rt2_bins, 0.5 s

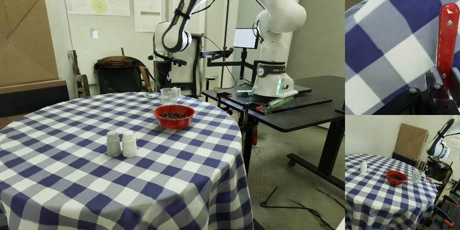R 436 -274 35, -2 1 -100, 0 100 1, 14. Camera 851 763 347, -38 -85 -37, -91 41 0

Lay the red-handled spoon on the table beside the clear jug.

0 128 128 120 128 128 128 255
